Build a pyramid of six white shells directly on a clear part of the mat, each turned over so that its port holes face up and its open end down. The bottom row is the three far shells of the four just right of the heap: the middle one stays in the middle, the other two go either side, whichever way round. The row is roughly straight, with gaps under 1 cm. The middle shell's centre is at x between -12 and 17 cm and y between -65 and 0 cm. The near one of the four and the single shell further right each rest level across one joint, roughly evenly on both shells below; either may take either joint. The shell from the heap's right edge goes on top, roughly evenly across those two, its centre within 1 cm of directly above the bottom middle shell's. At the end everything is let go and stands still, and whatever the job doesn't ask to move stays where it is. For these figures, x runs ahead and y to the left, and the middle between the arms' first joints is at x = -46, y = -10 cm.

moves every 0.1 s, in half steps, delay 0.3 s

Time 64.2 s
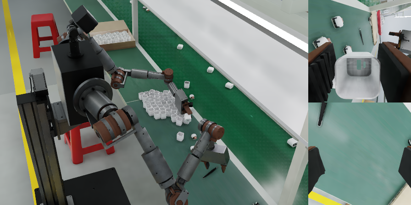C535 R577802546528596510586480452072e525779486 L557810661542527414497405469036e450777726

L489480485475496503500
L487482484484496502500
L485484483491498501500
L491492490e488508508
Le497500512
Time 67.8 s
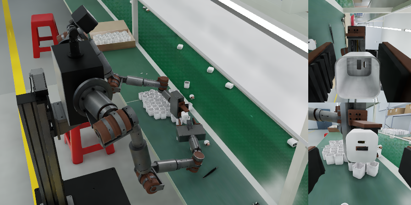C535 R549804643486499599599500514072e492794535 L552803654547500412500400500036e443783719

R499498519500500500478
R498498521500500500493
R498498521
R497500523
R497500525
R497498514500500500479
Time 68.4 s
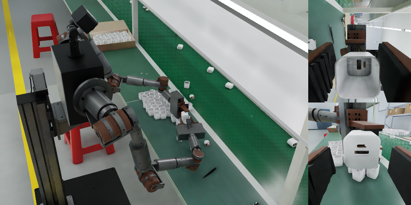C535 R549804647486499599599500514051e492793537 L552803654547500412500400500036e443783719

R499498504500500500479 Le500500511
R500500500500500500493 Le500500511
R500500500500500500495
R500500500500500500495
R500500500500500500495
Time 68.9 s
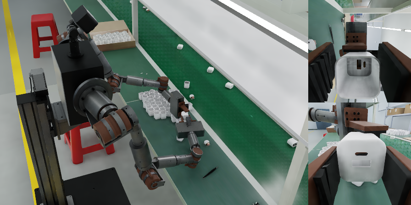C535 R549804651486499599599500514034e493792539 L552803655547500412500400501036e443783720

R500500500500500500505 L499500502500500500514
L499500502500500500513
R501500487 L499500513
R503500477 L497500523
R502504475496500499500 L498502525503500499500
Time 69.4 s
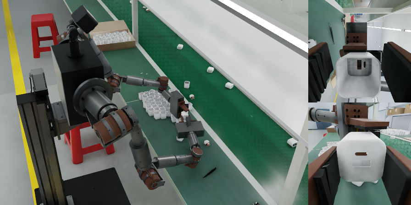C535 R549804651486499599599500514034e493793539 L552803655547500412500400500047e443783721

R497508475494500500500 L502506522504500500500
R491510479490500498500 L504510521512502498500
R489514480486498497500 L505508519516504498500
R487514480481496494500 L506510517520506497500
R486514481477498493500 L506512517523508496500
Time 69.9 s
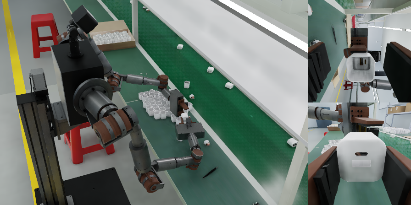C535 R548804646486501599599500514034e492794536 L551804659547501411500400499049e443783723

R486514481475498492500 L505512519526508495500
R487516480473496493500 L505512519530508495500
R489516480473496493500 L506512517529508497500
R489514480473496491500 L506512517527508496500
R487514480473496491500 L506512517528508494500
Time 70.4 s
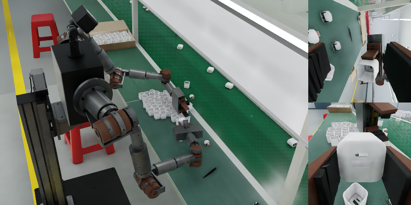C535 R544808640484524596599498517034e492796527 L553808665541520411496403476049e447778730

R488510482473496491500 L506512517530508495500
R488512482473496491500 L505512519529510497500e522472526
R490512481473494491500 L507510520530510495500
R490512481473496491500 L508508518530508495500
R490510483473496491500 L506512517527508496500
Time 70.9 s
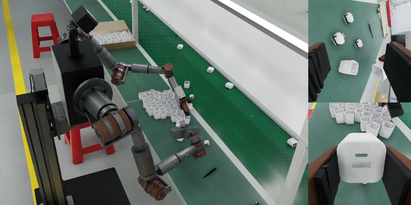C535 R541812635483547587598497520034e497795521 L554811669536541416490412453049e451773736

R490510483473496493500 L505512519527508496500
R490510483475496492500 L506510517527508496500
R495504491485498494500 L504506510517506496500
R495504491484498496500 L503504508519506497500
R492508488477496493500 L502508512527508498500
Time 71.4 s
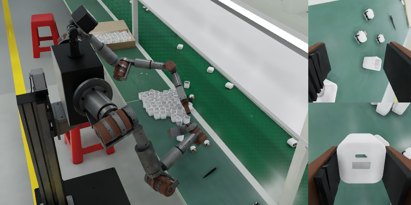C535 R537817630484571569596496526034e505792522 L556815674531563429481431430049e457766740

R495506491473496491500 L503506510527508496500
R496502494473496491500 L503504510528508494500
R498500495473496491500 L503506510530510495500
R498502495473496491500 L503506510529508497500
R497502497475496492500 L503504508529508497500
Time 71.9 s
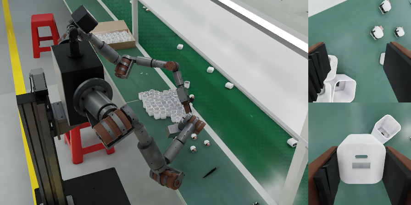C535 R535819626487585551595496530034e511788527 L557817677529577443474449418049e461761740

R495502496474496494500 L502506505530510495500
R497504497474496494500 L502508505528510494500
R499504497477496493500 L500508504526508495500
R500502500485498494500 L499504502516504498500
R499502502487498495500 L500504500513504499500
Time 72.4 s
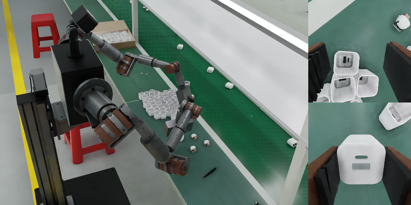C535 R534821623492596527594498534034e516782537 L558819681529589465466475409048e466756738

R499504497480496496500 L501506503520506497500
R500502500483496495500 L500504500519506497500e503510471
R499502502487498495500 L500504500514504497500e499518471
R499504502493500497500 L501504498507502499500
L499504497
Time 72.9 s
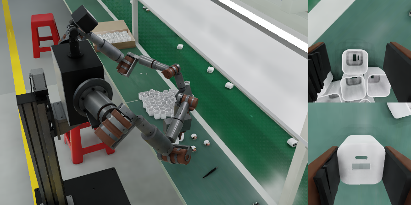C535 R534822623496600509593500537034e518777546 L558820682530593481460494409048e468754734

R500504500 L500504500
R500506500 L500506500e494512487
R498504499 L500506500e495514485
R498504499 L499506497
R500506500 L498506499
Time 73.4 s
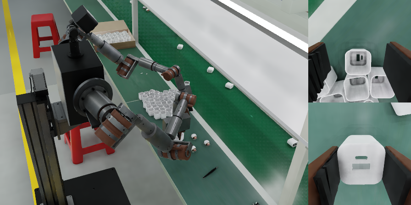C535 R534823623498600504593500537034e519776549 L558821682531594485458499409048e468756731

R500504500 L500506500
R500504500 L499506502
R500506500 L497504501
R500506500 L498504499
R501504498 L500506500
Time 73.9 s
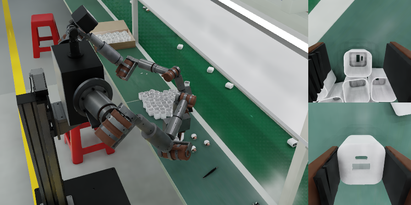C535 R534824623498600504593500537034e518776549 L558822682530594485458499409048e467758729

Le497506490
Le497506490
hold
hold
hold
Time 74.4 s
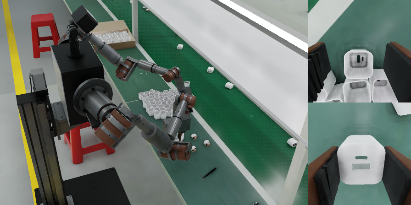C535 R534824623498600504593500537034e518776548 L558823682531594485458499409048e467759728

R499508497 L499504502
R502516494 L499510502
R502518494502500501500 L499512502
R501518498504500500500 L497512501502502501500
R498522499 L498516499
R499524497 L500522500
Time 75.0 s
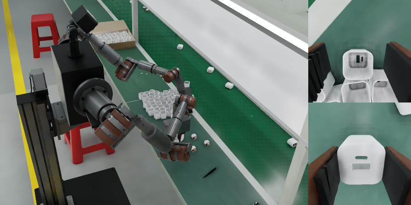C535 R534826623498600505593500537034e518777548 L558825682530594485459499409048e467759728

R498518499 L500526500
R498512499 L500528500
R500504500500500500516 L498516499500500500481
R500500500500500500516 L498504499500500500481
R500500500500500500505 L500500500500500500493
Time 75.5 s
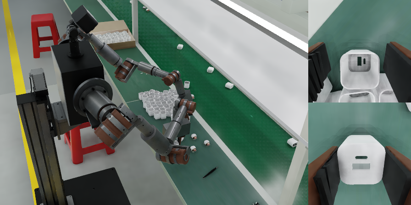C535 R534831622499600507593499537034e516779545 L558830683530594485458499409048e466760727

L500500500500500500494
L500500500500500500494
L500500500500500500504
R500488500 L500488500
R500478500 L500476500
R502476501 L500472500
R502476501 L502472501
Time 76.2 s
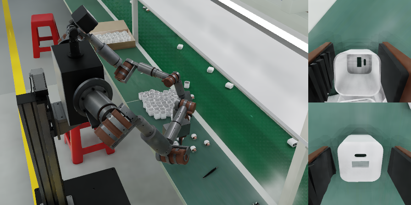C535 R534832622498600506593499537050e516779545 L558831682530594486458499409036e466761727

R501480503504500501500 L502474501
R501484503507500503500 L500472500
R501488503514502503500 L500474500
R502488505519504506500 L500474500
R503490503523504507500 L498478495491496501500
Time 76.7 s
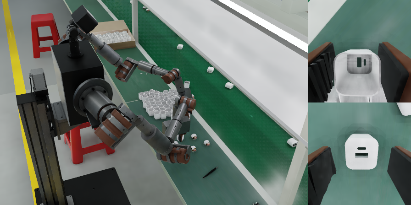C535 R534827622498600507593499538050e517778546 L557825681530594485457500410036e467760727

R505490504527504509500 L498480488484494502500
R505492504527504509500 L495486485477494504500
R504494506529504507500 L493490480471492503500
R504494506531504508500 L490494481467490506500
R505494504529504509500 L492494482465490506500
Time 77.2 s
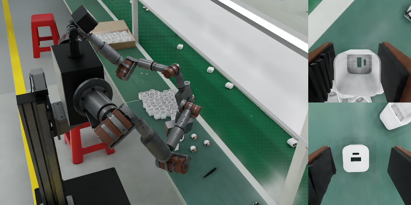C535 R535822625492595529594497535050e516783536 L557818679530593478460491409036e466759729

R504494506529504509500 L493494480464490505500
R505494509529504509500 L491496479463490507500
R504494506529504509500 L491494479463488507500
R504494506529504509500 L490494481464488505500
R504494506529504509500 L490494481464490505500
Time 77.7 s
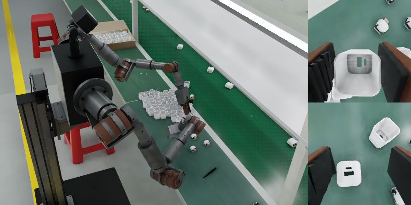C535 R536819628486581556595495530050e510789525 L555815673528583451469460414036e461764732

R503492508530504510500 L490496481465490507500
R504492506530504510500 L493494480465488507500
R504492506529504509500 L493494480464488505500
R505492509529506509500 L491494479464490505500
R504492510530506510500 L491494479463490507500
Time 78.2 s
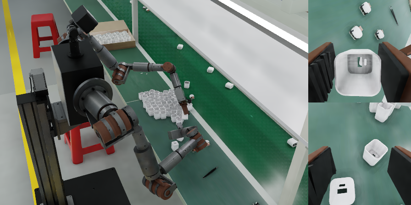C535 R538816630483560578596494526050e501794518 L553813668531563429481431430036e454772733

R504490510529504509500 L492490477464490505500
R506486511528504511500 L492490477464488505500
R505490509517502507500 L494494487479494504500
R506490511517502505500 L494494487479494504500
R509482514527504507500 L492486482468490504500
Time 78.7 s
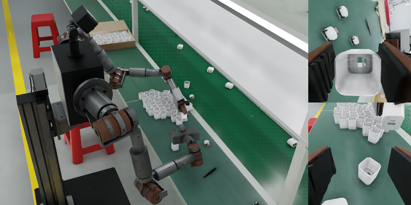C535 R540813633482534592598496521050e493797518 L551811663537537415490410457036e447779728

R510482517527504509500 L491482479465490506500
R510482517525502508500 L491486479465490507500
R512480518521502506500 L492484477470492505500
R512480518517504507500 L491486479475492503500
R512480518509502504500 L491486479484494502500
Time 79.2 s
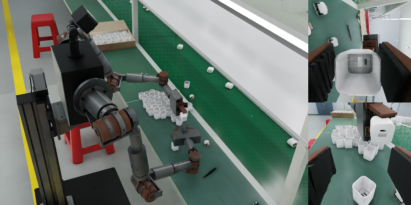C535 R542810636483514598598498517050e489797523 L550808659542517411496402479036e442783723

R512480518506500502500 L491486479490498503500e486510498
R507488509 L494494487e493504508
R501496503 L497500492
hold
hold
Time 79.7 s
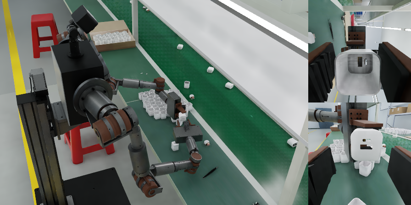C535 R545804641484500599599500516050e490796530 L547803652547499412500400501036e437787716

hold
R501498507
R502498516
R501498520499500502500
R501498520
R498498521 Le500498515
R497498525 Le501498518
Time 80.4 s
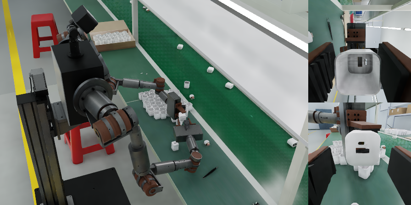C535 R545804642484499599599501516050e490795532 L547803651547499412500400501036e437787717

R498498514499500502479
R499498504499500502479
R498500499500500500493
R500500500500500500495
R500500500500500500495
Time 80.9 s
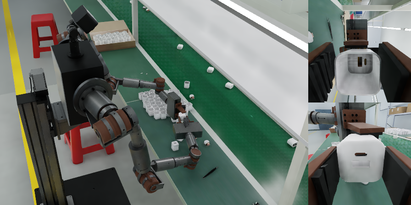C535 R545803648485500599599502515035e491794535 L547803652547499412500400501036e437787718

R500500500500500500495
R500500500500500500505 L499500502501500498514
L499500502501500498513
R503500488 L499500513
R503500477 L497500523
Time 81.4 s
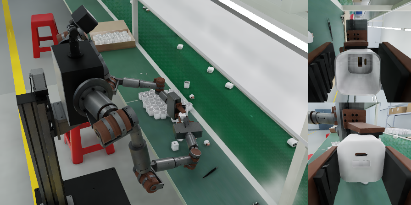C535 R545803648485500599599502515034e491794535 L547803652547499412500400501036e437787719

R501502477 L497502523505502498500
R501504477496500499500 L497504518510506496500
R498506478490500498500 L498506514516514491500
R496508479486498497500 L500508515522518487500
R496510479483498493500 L502506516528520485500
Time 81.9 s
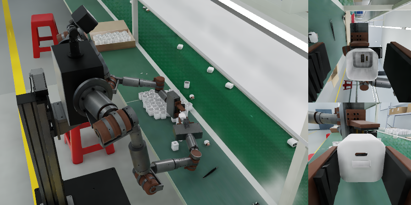C535 R545803644484500599599502516034e490795532 L546803655546501411499400499049e438786722

R496508479481498494500 L500508515528520485500
R494508478479496494500 L500508515528520485500
R494510478477496493500 L501508513528522485500
R496508479477496493500 L501506513528522483500
R496508479478496491500 L500508515528522483500
